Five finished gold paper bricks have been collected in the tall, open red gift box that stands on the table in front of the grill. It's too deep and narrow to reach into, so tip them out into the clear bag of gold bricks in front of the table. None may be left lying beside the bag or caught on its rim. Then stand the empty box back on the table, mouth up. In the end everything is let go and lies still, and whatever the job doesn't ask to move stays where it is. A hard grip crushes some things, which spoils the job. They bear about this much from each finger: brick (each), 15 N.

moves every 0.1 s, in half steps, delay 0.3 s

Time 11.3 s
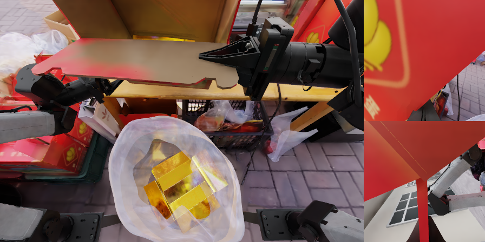C560 R507539299401503515499597476003 L460579335591492541539478410000

R501500506
R501500506
R501502506
R501502506
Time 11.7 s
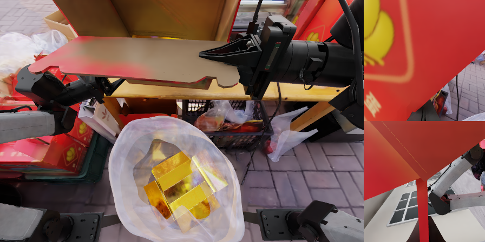C560 R507538299401503515499597476003 L460580335591493541539478410000

R501510487508500499498 L499486503498500494500
R502516469516496497498 L497476503493502490500
R501530452530492498498 L493458509488504483500
R504548439540490496498 L489440516484506479500
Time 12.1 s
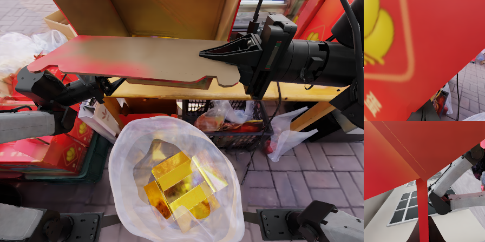C560 R507538299401502515499597476003 L460580335591493541539478410000

R503562453549488496498 L485422531486508478500
R501570471552490495498 L482416543485510476500
R498580501554492494498 L481418556490512478500
R497592514553492492498 L481422563494512481500
